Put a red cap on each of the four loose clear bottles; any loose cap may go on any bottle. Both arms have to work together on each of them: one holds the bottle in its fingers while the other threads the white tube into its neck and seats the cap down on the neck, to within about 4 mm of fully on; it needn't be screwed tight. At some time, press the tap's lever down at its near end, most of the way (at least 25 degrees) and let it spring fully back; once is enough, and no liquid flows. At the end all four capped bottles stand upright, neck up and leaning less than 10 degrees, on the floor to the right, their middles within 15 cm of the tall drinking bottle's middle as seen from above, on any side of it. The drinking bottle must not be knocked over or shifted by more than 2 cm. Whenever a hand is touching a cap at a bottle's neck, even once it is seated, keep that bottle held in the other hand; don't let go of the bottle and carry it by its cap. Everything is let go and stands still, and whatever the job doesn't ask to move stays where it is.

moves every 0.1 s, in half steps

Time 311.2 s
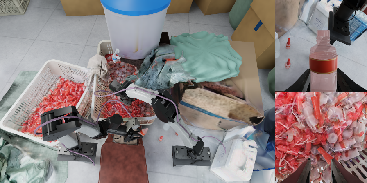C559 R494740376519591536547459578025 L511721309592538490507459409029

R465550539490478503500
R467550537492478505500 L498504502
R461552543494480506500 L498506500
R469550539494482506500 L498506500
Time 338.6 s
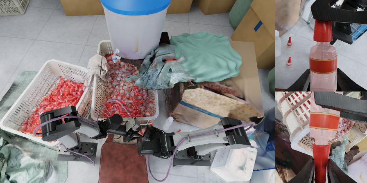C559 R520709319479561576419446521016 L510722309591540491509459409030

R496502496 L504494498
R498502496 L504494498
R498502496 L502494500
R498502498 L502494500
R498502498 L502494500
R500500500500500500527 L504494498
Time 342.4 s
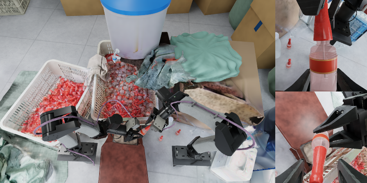C559 R519709317441573466423460550041 L511721309592539491508460409030

hold
hold
hold
hold
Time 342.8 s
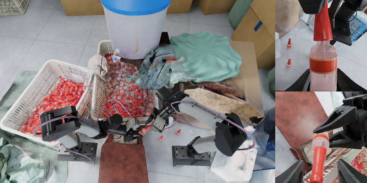C559 R520709317440573466423460549041 L511721309592539491508460409030

hold
hold
hold
R498506500502502502484
R498508496502504506484
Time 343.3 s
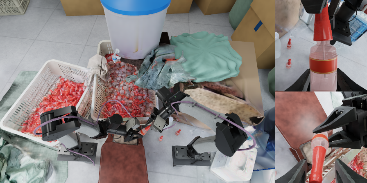C559 R519708317440572467423459549031 L511721309592539491508460409030

R498510496502504504465
R498510496498504502474
R496508500498504500485
R496508500498502500486
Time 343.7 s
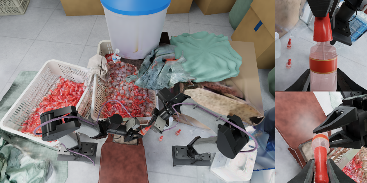C559 R520709317439572468424458550015 L511721309592539491508460409030

R494510498498502502486
R492514497
R490514497
R488514497
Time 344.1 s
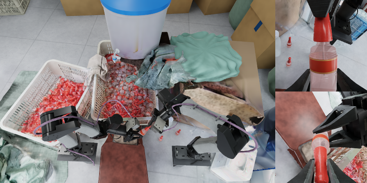C559 R519710317438571468425458551015 L511722309591540491509459409030

R488512497471534484490 L502494502
R490510497441566468490 L504492502
R492508497418592456490 L504490502
R494508496406606449490 L504490504
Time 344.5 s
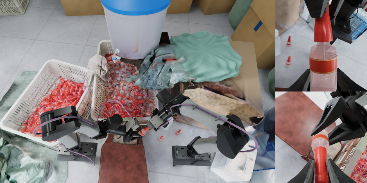C559 R519710316438572468441484579015 L510723309591540491509459409030

R494508496400614446490 L504490504
R494506496395618444490 L504492504
R496508498393620442490 L502494502
R496508498393620442490 L502496502
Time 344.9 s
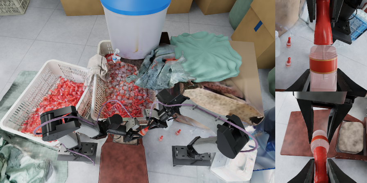C559 R519710316439572467495538593015 L511722309591539491508459409030

R496508498393620442490 L502496502
R496508498391620442490 L502496504
R496508498391622442490 L502496504
R496506498391622442490 L502496504
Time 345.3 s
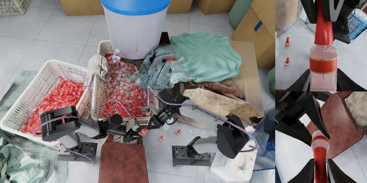C559 R519710314440572465553569550015 L510722308591539489507459409030

R500500500500500500490 L502496504
R500500500500500500490 L502498506
R500500500508490505490 L503498508
L502498506
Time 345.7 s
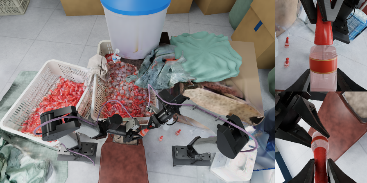C559 R519710314440572465558569542015 L511722308591539489507459409030

L502498506
R498498500500500500528 L502498504
R500496502500500500528 L502498504
R498498502504504502534
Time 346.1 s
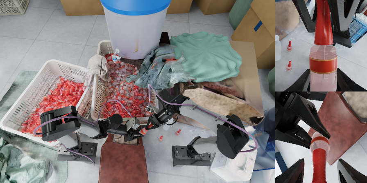C559 R519710314440572465558570542044 L512720310593536493508461408030

R496500502506506504513 L494510494496502504490
R490508503515516511507 L489518489495504508490
R484516503521522514500 L489518489495504508490
R478522506527530518500 L489518489495504508490
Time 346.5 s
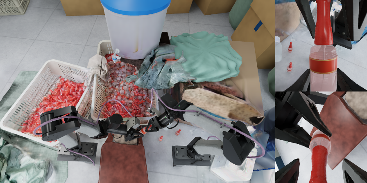C559 R519711311435570471558571541054 L512720310593537493508461408030

R469518516532534520500 L491516491496504506490
R470510528527530516500 L491512491496504504490
R469506535525530516500 L493510492
R469502537525528514500 L494508494
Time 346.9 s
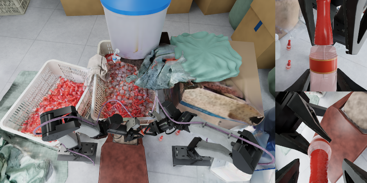C559 R517715310428567485558571540054 L512721309592538491508460409030

R474506526525526514500 L496506496
R476502526523524514500 L496506498
R476500528523526514500
R476500528523526514500
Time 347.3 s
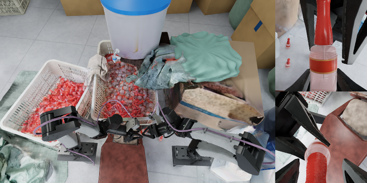C559 R515718309424565495558571541054 L511721309592539490508459409030

R478496528523524514500
R482490531519520513500
R484486531517516511500
R488484529513512509500
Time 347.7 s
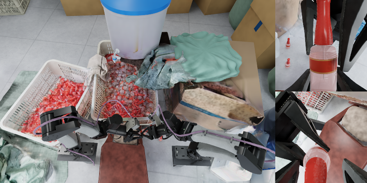C559 R513718311422563503558571540054 L511721309592539490508459409030

R492488523513510507500
R493492519510508505500
R493492517510508503500
R493494515508506503500
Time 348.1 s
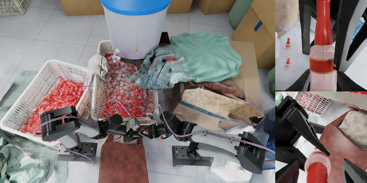C559 R512717312421561507558570541054 L511721309592539490508459409030

R497496510506504504500
R498498506
hold
hold
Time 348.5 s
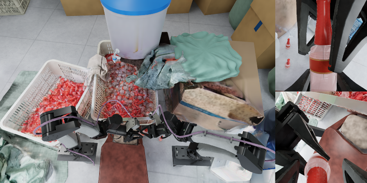C559 R512717313421560510558570541054 L511721309592538490507459409030

hold
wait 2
R501498492
R501496488
R501498490498500500480
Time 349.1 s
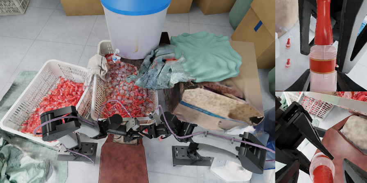C559 R511716312419559509556571542049 L511721309592538490507459409030

R504506494498500498480
R506510498498500496460
R502506496498500496465
R500504496498498498471
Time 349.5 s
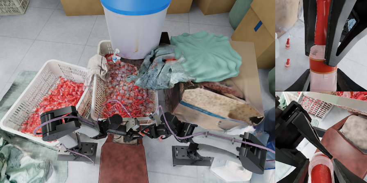C559 R512716312420559510557570542029 L511721309592538490507459409030

R500504496498498498472
R500504496498498498472 L500500502500498502524
R500504496 L500500502500498502524
R500504496 L490496503500498502521
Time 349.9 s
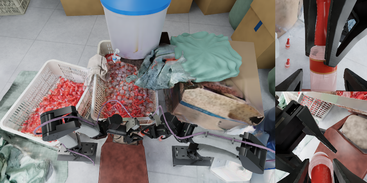C559 R512716312420560510558570542029 L511721309592538490507459409052

L478490502
L458482503
L442476502
R506510506498504496490 L446482498
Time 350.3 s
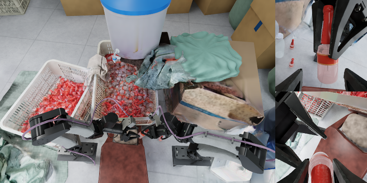C559 R512717312421560509558570541029 L505717311593537494510460409052

R515522513497508492490 L455490491498506504500
R532544524495516486490 L473506494495506508500
R549562532492522481490 L484514499491504513500
R555570536492526479490 L492516505491502513500
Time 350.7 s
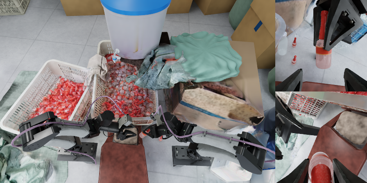C559 R516722314425565511564568535029 L501717313592540495513460409052

R561572535492526477490 L498508522487496515500
R563570533492528477490 L503500544485492515500
R563568533492528477490 L506498554483488517500
R566570529492528475490 L496508556480486522500
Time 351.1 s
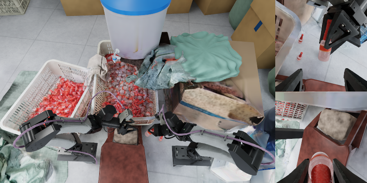C559 R524733318434574516575562522029 L501717321589546500522456413052

R568570529492530473490 L488516555474484526500
R564560525492526477490 L484516549474486526500
R564560525492530477490 L478516552472484526500
R568560527490532475490 L472518554470482528500
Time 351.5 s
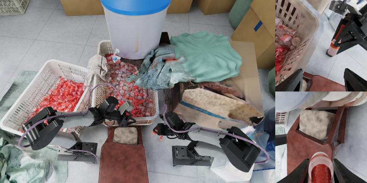C559 R534742321447583519585553507029 L499719333583556506538452421052

R558550524492528479490 L473518542472486524500
R558550528492532479490 L467522541470484526500
R561552531492534479490 L459526541468482529500
R550544526495528482490 L466520531474486522500
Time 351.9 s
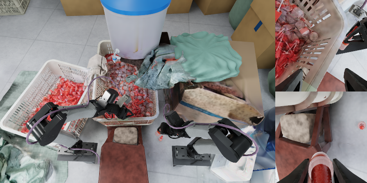C559 R542751324460590518590542491029 L494722343575566508553448433052

R551546532494532480490 L466522529474486524500
R549548542496534478490 L462530525470484528500
R543540539497530482490 L468526523476486526500
R544540545500530480490 L469530518476484528500
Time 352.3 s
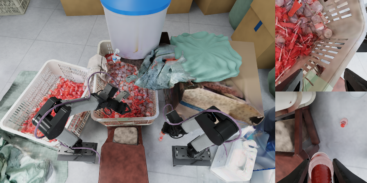C559 R549759326472595516592531476028 L490725349566575506564448443052

R546542549504530480490 L469534508476484530500
R547546542502530480490 L473532510476484530500
R559550532502530476490 L473534510476482532500
R564548527504528474490 L472536506477482534500
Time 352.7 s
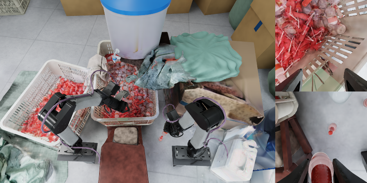C559 R555767329484597516591521463028 L487730352555583504574453452052

R566548523504528472490 L474536504476482532500
R572550521508530469490 L472542502475480536500
R576552520513534467490 L470542502473478540500
R568542519514530473490 L476534498477482534500
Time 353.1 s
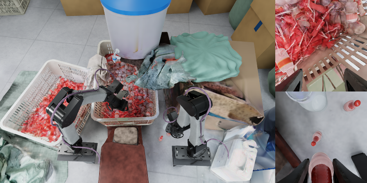C559 R564776330499599516587509452028 L484736355542591500584461462052

R570540521520534470490 L470534498475480536500
R572542525524538470490 L464534499473476540500
R560532519520530474490 L470526496477480534500
R565534515522534474490 L466524497475478534500
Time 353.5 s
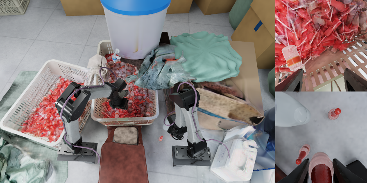C559 R572784331512597521581502441028 L482741357529596496592471472052

R569536517528536472490 L458520495471476536500
R563534509522532474490 L464516497472480532500
R558540504522530476490 L458516495470478532500
R553546512524528478490 L451514490468476533500
